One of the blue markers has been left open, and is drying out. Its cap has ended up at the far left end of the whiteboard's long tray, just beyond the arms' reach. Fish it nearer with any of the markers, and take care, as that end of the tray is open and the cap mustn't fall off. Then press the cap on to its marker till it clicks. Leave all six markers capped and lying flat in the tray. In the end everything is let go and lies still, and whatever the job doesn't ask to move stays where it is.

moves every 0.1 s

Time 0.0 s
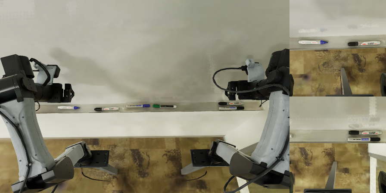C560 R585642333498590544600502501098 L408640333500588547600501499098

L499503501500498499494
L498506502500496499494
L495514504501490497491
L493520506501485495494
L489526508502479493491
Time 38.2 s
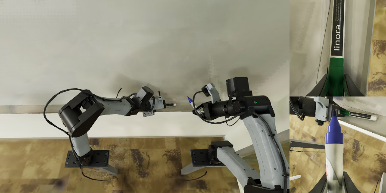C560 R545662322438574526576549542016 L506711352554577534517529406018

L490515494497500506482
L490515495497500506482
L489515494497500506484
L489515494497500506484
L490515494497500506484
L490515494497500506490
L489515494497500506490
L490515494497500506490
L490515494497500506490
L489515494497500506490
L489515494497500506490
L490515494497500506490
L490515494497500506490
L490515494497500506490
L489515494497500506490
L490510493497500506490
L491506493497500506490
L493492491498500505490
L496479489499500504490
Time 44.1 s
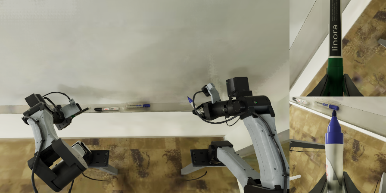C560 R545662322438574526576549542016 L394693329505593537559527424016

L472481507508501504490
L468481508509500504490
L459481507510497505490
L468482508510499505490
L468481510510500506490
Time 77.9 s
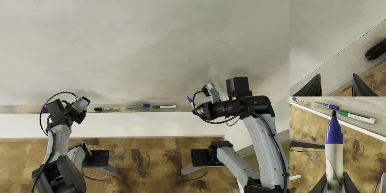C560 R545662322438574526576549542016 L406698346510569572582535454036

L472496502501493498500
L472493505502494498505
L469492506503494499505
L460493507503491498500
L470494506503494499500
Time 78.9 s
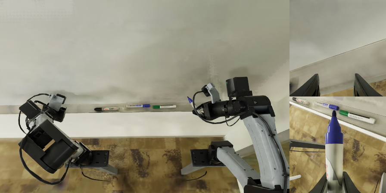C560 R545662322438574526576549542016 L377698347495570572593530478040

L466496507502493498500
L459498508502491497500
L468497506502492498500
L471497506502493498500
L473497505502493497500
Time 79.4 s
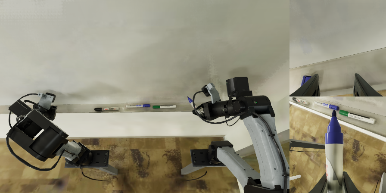C560 R545662322438574526576549542016 L363699349488569571595529488040

L471498505501492497500
L476499504501493497500
L482498503501494497500
L485499502500495497500
L487499501500495497505
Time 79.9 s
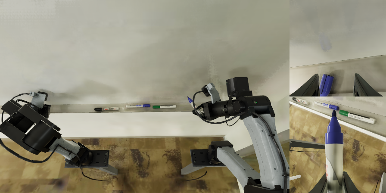C560 R545662322438574526576549542016 L354699350485569571596528494041

L489500501500495497505
L490501500500495497500
L490501500499496498500
L489500500499496498500
L490500499499496498500
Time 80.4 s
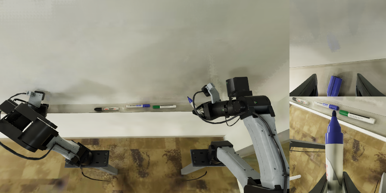C560 R545662322438574526576549542016 L350699351483568571596527497044

L493501498499496498500
L497502497499497498500
L498501497499497498500
L498501498499497498500
L498501498499497498500
L498501498499497499500
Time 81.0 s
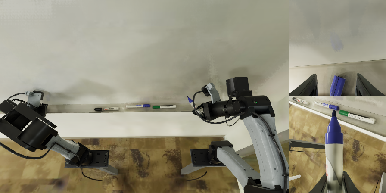C560 R545662322438574526576549542016 L349699351483568571597526498044

L498501498
L499501498
L499502497
L500502497
L500502497499498498500
L500502497499498498500
L500502497499498498500
L500502497499498498500
L500502497499498498500
L501502498
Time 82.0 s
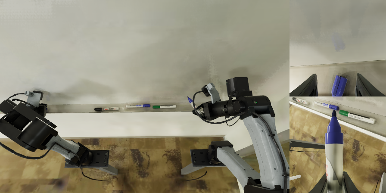C560 R545662322438574526576549542016 L348699351482568571596526499044

L501502498
L501502498
L501502498
L501502498
L501502498
L501502498
L501501499
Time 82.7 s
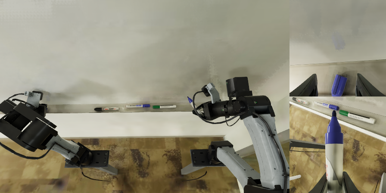C560 R545662322438574526576549542016 L348699351482569570597526500044

L502501499
hold
hold
hold
L500503500499504500500
L498505500499509501500
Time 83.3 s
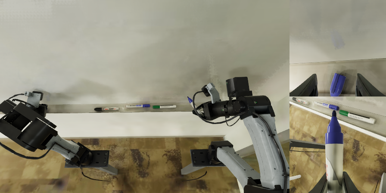C560 R545662322438574526576549542016 L348700350483570570597525500044

L496509500498517501500
L496511501498524502500
L498512501499529502500
L503513501499531502500
L507515501500527501500
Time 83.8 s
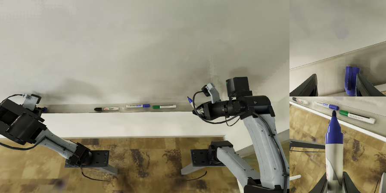C560 R545662322438574526576549542016 L342705349497573568594526476044

L511515501501522501500
L513515500501515499500
L511514500501510498500
L508510502502506498500
L508512499500504498500
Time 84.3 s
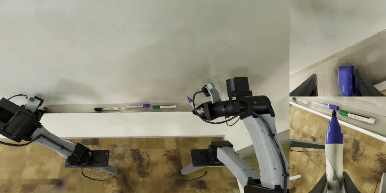C560 R545662322438574526576549542016 L343709350505573569589527464044

L509514497499503497500
L510517496498503497500
L511520495496503496500
L511520495496502496500
L511520494495502496496
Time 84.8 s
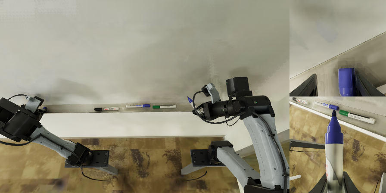C560 R545662322438574526576549542016 L343709351506571570589528464044

L512521493494502496500
L511521493494502496487
L511520492494502496489
L510519492494502497494
L510518493494502497500
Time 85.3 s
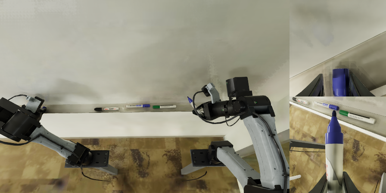C560 R545662322438574526576549542016 L344710351507571570589527464031

L510518493494502497500
L510518493494502497500
L510518493494502497490
L510518493494502497490
L510517493495502497494
L509516493495501498500
L508516493495501497500
L508516493495501497500
L508516493495501497500
L509516493495501498500
L509516493495501498500
L509516493495501497500
L508516493495501497500
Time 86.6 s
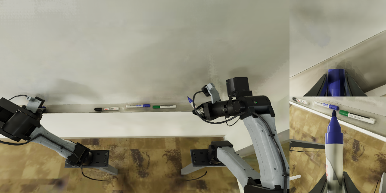C560 R545662322438574526576549542016 L344710351507571570589527463021

L508515493495501498479
L509516493495501498479
L509515494495501497483
L509515493495501497483
L508515493495501497483
L508515493495501497490
L509515494495501497490
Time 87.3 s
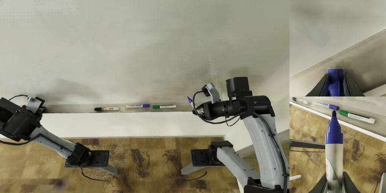C560 R545662322438574526576549542016 L344710351507571570589527463018

L509515493495500497490
L509515493495500497490
L508515493495500497490
L508515493495500497490
L509515493495500497490
L509515494495500497490
L509515493495500497490
L508515493495500497490
R499499500 L508511493495500497490
R497499500499499501490 L509506493496500497490
R493499499499497501490 L510493493497500498490
R489498499499495502490 L511481492497500498490
R482496499498493503490 L515469492498501499490
R479495500497492503490 L517457495501503501490
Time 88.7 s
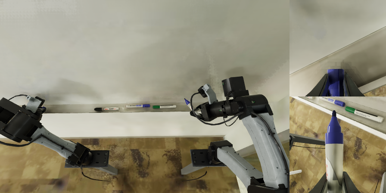C560 R541662320436574520573550547016 L346707349508573567589525462018

R473493500497490504490 L525454496503507502490
R470490501497490505490 L533456498505510503490
R478491502499493505490 L529468499504509502490
R479490502499495505490 L536473499505512501490
R479491502499494505490 L544476499505514501490
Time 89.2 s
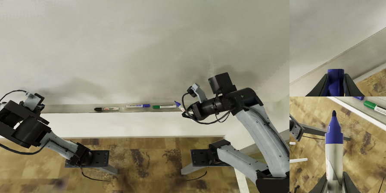C560 R532662318433574507565554553016 L353696347509573567585530456018

R475490500499492505490 L551474499506516501490
R474490500498492506490 L554468500508518501490
R473490500498492506490 L553467500509518502490
R473489499498492506490 L554469498508518501490
R479489501499495505490 L543477498506514499490
